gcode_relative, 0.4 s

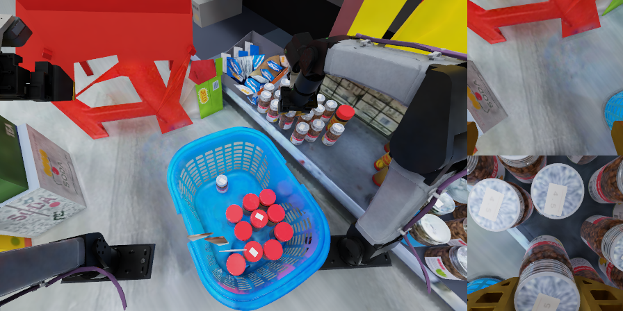R 409 -206 226, 24 -3 -97, -9 -100 1, 34. L 277 351 435, 47 0 -88, -2 -100 -1, 93. Camera -13 8 694, 49 -4 -87, -4 -100 2

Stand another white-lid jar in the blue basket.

T1 G91 G1 X-45.1 Y40.2 Z61.5 A0.0 B0.2 C6.9 S0.0
